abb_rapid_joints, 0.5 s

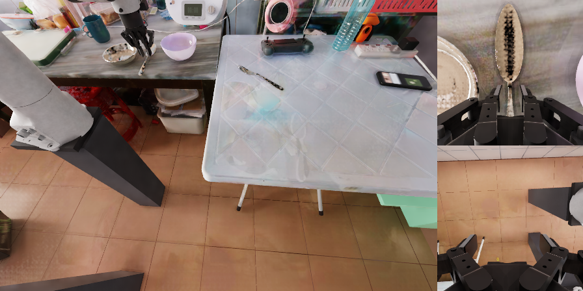R joints -1 -39 0 -154 1 112 46, 321 -252 299, -5 1 -100, -100 4 5, 85. L joints 51 14 17 -151 -15 164 -52, 135 653 37, 0 1 -100, 100 -2 0, 24. Camera 521 -70 441, -7 54 -84, 100 7 -3
T_ROB_R: MoveAbsJ [-1.0,-39.4,0.4,-154.3,1.0,112.0,46.0], vmax, fine, tool0;
T_ROB_R: g_MoveTo 85.0;
T_ROB_L: MoveAbsJ [51.4,13.7,17.4,-151.1,-14.7,164.4,-52.0], vmax, fine, tool0;
T_ROB_L: g_MoveTo 24.2;

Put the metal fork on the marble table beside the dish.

T_ROB_L: MoveAbsJ [47.8,-3.0,22.8,-151.2,2.4,148.2,-53.2], vmax, fine, tool0;
T_ROB_L: g_MoveTo 24.4;
